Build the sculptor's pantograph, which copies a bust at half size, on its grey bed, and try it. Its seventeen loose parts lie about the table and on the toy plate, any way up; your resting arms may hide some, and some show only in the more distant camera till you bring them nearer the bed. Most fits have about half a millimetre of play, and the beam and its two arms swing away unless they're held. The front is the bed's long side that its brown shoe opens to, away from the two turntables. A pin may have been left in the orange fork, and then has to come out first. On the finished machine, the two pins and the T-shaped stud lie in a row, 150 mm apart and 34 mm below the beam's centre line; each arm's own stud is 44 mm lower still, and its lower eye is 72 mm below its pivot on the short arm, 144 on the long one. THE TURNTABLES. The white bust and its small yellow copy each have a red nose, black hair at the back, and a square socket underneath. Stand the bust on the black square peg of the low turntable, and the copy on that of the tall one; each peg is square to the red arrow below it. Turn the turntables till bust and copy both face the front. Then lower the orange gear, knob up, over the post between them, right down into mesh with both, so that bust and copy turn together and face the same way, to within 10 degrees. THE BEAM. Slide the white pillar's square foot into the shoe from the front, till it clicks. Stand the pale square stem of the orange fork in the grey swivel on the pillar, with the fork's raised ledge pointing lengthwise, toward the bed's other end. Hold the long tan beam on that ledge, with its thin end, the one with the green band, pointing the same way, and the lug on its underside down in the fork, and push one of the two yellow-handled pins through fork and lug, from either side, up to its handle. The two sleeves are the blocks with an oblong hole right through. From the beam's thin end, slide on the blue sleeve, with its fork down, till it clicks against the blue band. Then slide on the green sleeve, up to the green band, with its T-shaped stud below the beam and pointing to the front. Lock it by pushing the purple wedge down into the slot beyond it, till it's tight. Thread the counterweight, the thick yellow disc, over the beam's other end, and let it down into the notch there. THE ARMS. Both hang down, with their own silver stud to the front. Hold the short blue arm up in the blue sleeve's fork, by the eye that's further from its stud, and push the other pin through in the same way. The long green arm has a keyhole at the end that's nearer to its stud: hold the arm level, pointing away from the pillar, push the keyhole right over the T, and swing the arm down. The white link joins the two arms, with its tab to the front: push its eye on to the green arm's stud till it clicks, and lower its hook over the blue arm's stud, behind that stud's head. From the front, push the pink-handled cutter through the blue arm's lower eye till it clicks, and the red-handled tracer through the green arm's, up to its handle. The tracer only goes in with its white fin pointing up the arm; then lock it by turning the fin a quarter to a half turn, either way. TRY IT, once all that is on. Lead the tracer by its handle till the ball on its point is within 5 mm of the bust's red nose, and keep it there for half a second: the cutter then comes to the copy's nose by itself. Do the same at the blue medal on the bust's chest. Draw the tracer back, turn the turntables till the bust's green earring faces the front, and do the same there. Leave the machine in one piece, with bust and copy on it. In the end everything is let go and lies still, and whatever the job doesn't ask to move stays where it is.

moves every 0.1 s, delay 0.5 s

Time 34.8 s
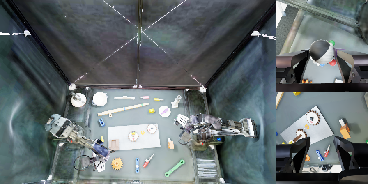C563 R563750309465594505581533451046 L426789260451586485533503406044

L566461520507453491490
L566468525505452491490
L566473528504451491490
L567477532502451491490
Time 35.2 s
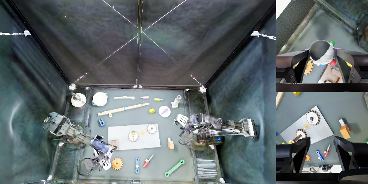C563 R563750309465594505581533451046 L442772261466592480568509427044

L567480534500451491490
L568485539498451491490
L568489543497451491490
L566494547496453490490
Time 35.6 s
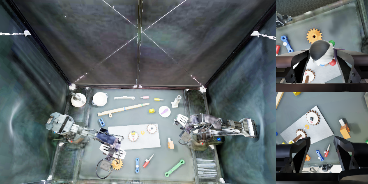C563 R563750309465594505581533451046 L463762268487596476596506472044

L565497549495454490490
L562503553493456490490
L560507554493458489490
L555512556493461489490
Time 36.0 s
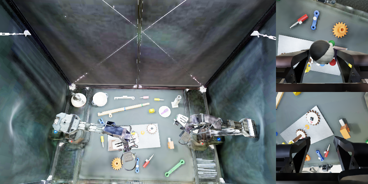C563 R563750309465594505581533451046 L490759281513597478591497542044

L551516556493464489490
L541520549494471490490
L533521543495476490490
L521520528497486492490
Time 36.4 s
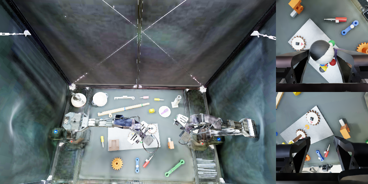C563 R563750309465594505581533451046 L510763296530594484559495580044

L510522518499492495490
L502520510500496498490
L500515506
L499504504
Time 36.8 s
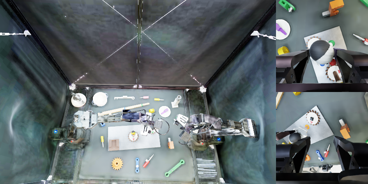C563 R563750309465594505581533451046 L528775316544589493517499598044

L499498504
L499493504
L499492503
L499492504
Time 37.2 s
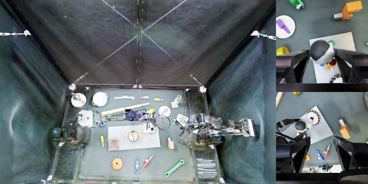C563 R563750309465594505581533451046 L530785320547588495511499599044

L499491504
L499492504
L499490504
L499491504
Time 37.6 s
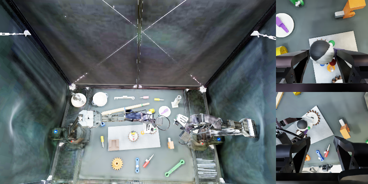C563 R563750309465594505581533451046 L530786320546588496511499599044

L500491504
L500490503
L500491503
L500490502
L500491503
L500491503
L500490502
L500491502
L500491503
L500490502
L499492502
L500491502
L500492502
L500491502
L500491501
L500491501
L501493502500500497508
L503496503500500497500
L503499503500499497500
L503497503
L501499501
L500500501
L499502501
L500502501
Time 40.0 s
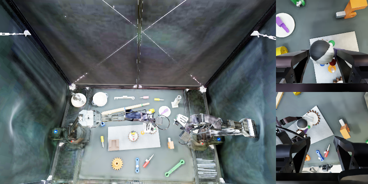C563 R563750309465594505581533451046 L531787321548588496510499599044

L500504500
L500504501
L500505501
L499505501
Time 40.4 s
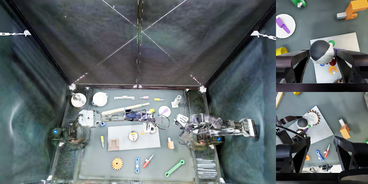C563 R563750309465594505581533451046 L531787321549587496510499600044

L499507501
L498509501
L498510500
L497511500
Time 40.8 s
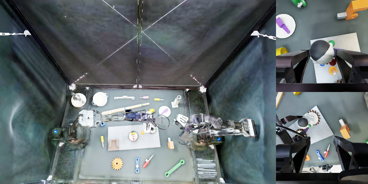C563 R563750309465594505581533451046 L532788321550587496509499600044

L497513501
L495515499
L495517500500501503500
L495516500500501504500
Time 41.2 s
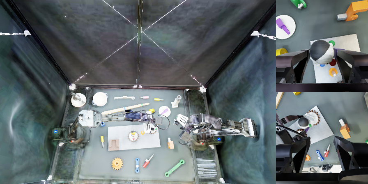C563 R563750309465594505581533451046 L532788321551586496509499600044

L495515499501501504500
L495516499500501504500
L495515499500500504500
L495516499500500504500
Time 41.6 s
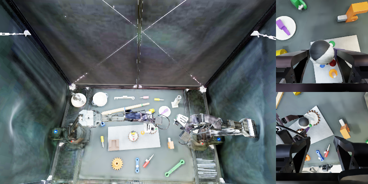C563 R563750309465594505581533451046 L533788321552585496509499600044

L495515498500501504500
L495514498500501504500
L495514498500500504500
L495513498500501504500
L495514498500501504500
L495514497500501503500
L496513497500501503500
L495514496500501504500
L495512497500501503500
L496512498500500503500
L496513497500501503500
L496511497500501503500
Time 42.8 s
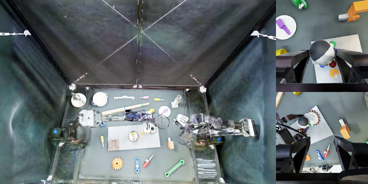C563 R563750309465594505581533451046 L533789322552585497509498600044

L496512498500500503500
L496512497500501503500
L496511498500501503500
L496512497500501503500
L496512497500501503500
L496512497500501503500
L495512497500501504500
L495511497500501503500
L496512497500501503500
L496507497500501503490
L496503497500501503490
L496503497499501503490
L497499496
L498495497
L500494497
L500492498
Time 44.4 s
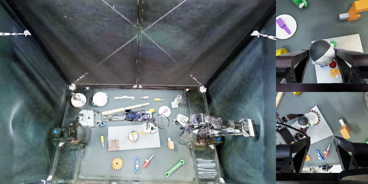C563 R563750309465594505581533451046 L532790322552585497509498600043

L501488498
L501489497
L502486498
L503482498
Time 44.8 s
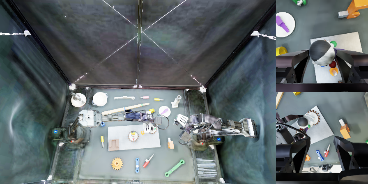C563 R563750309465594505581533451046 L531790322549587496509499600043

L504483498
L504484499
L504486498
L504485498
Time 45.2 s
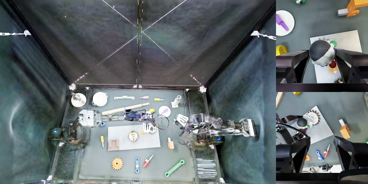C563 R563750309465594505581533451046 L530790321547588496510500600043

L504486498
L504485498
L504486499
L504485498
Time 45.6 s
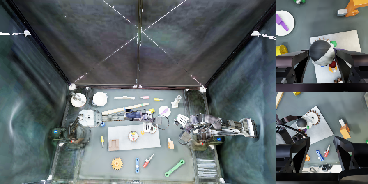C563 R563750309465594505581533451046 L530789321547588495510500599043

L503488499
L502492500
L501494499
L501496499
L501496499
L501496499
L500497499
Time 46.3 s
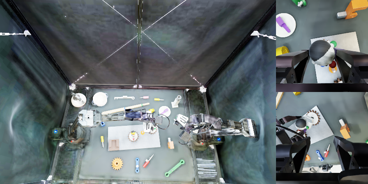C563 R563750309465594505581533451046 L531786321548588496510500600043

L501497499
L501497499
L501497499
L501497499
L501497499
L500497499
hold
L500498499
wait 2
L500502499501500501508
L499506500
L499508498
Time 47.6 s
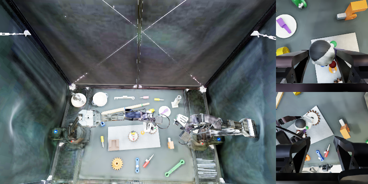C563 R563750309465594505581533451046 L531786322549587496510499600043

L499511498500499501500
L498514498
L497517498500499503500
L495520499500500504500
L495519499500500504500
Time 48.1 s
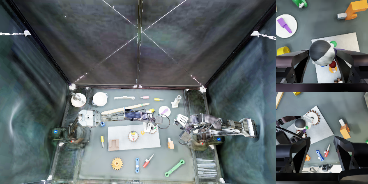C563 R563750309465594505581533451046 L531785322549587497509498600043

L495521498500500504500
L495522498500500504500
L496522499500500504500
L495524499500500504500
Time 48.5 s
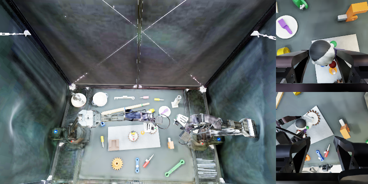C563 R563750309465594505581533451046 L532785321550587498508498600043

L495525499500500504500
L495525499499500504500
L495524499500501504500
L495525499500500504500
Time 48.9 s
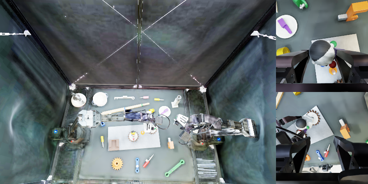C563 R563750309465594505581533451046 L532786321550587498508498600043

L495526499500500505500
L495526498500501505500
L494526498499501504500
L495525499499500504500
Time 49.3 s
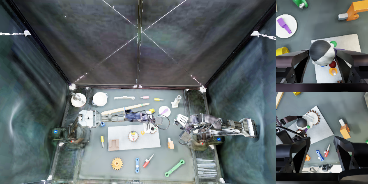C563 R563750309465594505581533451046 L532788321550586498508498600043

L495525498500500504500
L494526498500500504500
L495521498499501503500
L496518499499501503500
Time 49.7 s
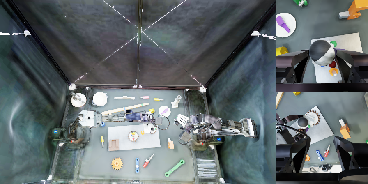C563 R563750309465594505581533451046 L532790321550587498508498600043

L496515500499501503500
L497512500
L498510501500500502500
L497510501
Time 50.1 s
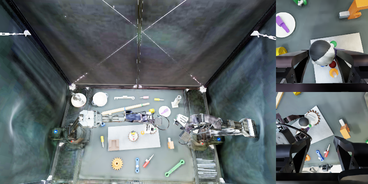C563 R563750309465594505581533451046 L532791321551586498508498600043

L498509500
L498510501
L498510500
L498510500
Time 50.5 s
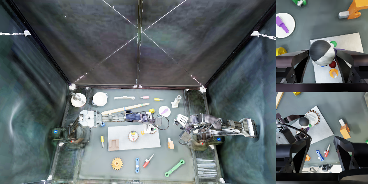C563 R563750309465594505581533451046 L532791321551586498508498600043

L497510500
L498510500
L498510500
L497510500
L497509500
L497510500
L498510499
L498510500
L498510499
L498510499
L497510499
L498510501
L498509499
L498509500
L498509499
L498509500
L498508500
L498509499
L498509500
L498509500
L498509501499495502500
L497509500499490502500
L498508500500488501500
L498508499500487501500
L497508501501486502500
L497507501501486502500
L497507501501486502500
L498505500501487501500
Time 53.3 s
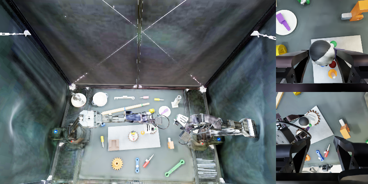C563 R563750309465594505581533451046 L532791322551586502497499600043

L498506501501486502500
L499506502501485502500
L499506501501484502500
L499506501502484502500
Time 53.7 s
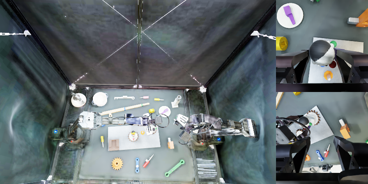C563 R563750309465594505581533451046 L531792322549586512478499598043

L499505501502484502500
L499504502502483502500
L499504503501483501500
L499504502502483501500
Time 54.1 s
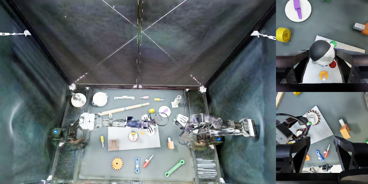C563 R563750309465594505581533451046 L531792323546586520461500592043

L500504502502485502500
L500504502502488502500
L500505502501493502500
L500505502502498501500
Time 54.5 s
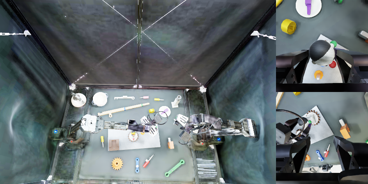C563 R563750309465594505581533451046 L530792323540586530441499581043

L501503501
L501504502
L500504501
L500504502
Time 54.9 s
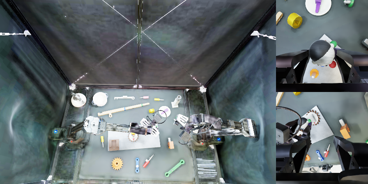C563 R563750309465594505581533451046 L530792323533587537427499568043

L500504502
L500505502
L500504502
L500505502
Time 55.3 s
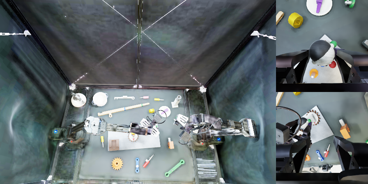C563 R563750309465594505581533451046 L530792323533586538427498568043

L500503502
L500505502
L500505502
L500505503
L500505502
L500504502
L500503502
L500504502
L500505502
L500505502
L500505502
L500505502
L500504502
L500504502
L499503502
L499502502
L499502502
L499501502
L499502502500496501500
L499502502500493501500
